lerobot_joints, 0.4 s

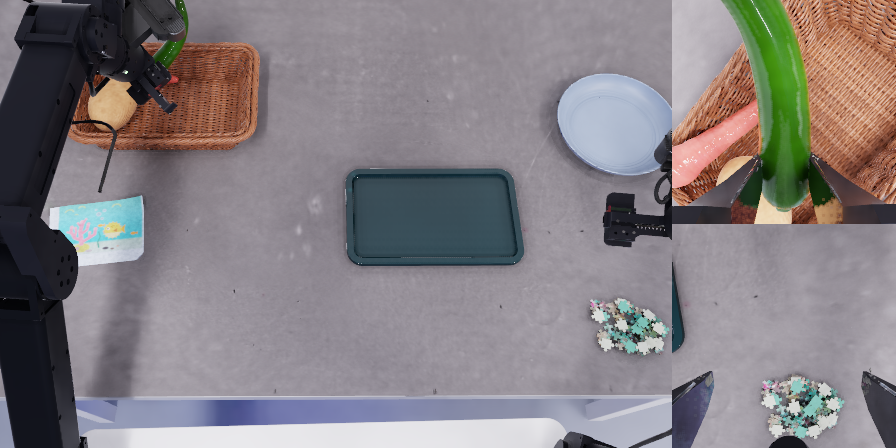R joints -22 78 75 -65 1 -13, 282 -416 179, 31 -15 -94, -17 -98 10, 88. L joints -4 134 132 -58 2 46, 567 246 138, 48 -9 -87, -70 -64 -32, 26. Camera -4 -3 848, 41 -2 -91, -3 -100 1
{"right_j1.pos": -21.8, "right_j2.pos": 78.5, "right_j3.pos": 74.6, "right_j4.pos": -64.7, "right_j5.pos": 0.5, "right_j6.pos": -13.0, "right_grip.pos": 100, "left_j1.pos": -3.8, "left_j2.pos": 133.6, "left_j3.pos": 131.9, "left_j4.pos": -58.0, "left_j5.pos": 2.2, "left_j6.pos": 45.6, "left_grip.pos": 30}

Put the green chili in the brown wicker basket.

{"right_j1.pos": -21.8, "right_j2.pos": 78.5, "right_j3.pos": 74.6, "right_j4.pos": -64.7, "right_j5.pos": 0.5, "right_j6.pos": -13.0, "right_grip.pos": 100, "left_j1.pos": -5.7, "left_j2.pos": 141.2, "left_j3.pos": 136.8, "left_j4.pos": -60.3, "left_j5.pos": -2.2, "left_j6.pos": 56.5, "left_grip.pos": 19}
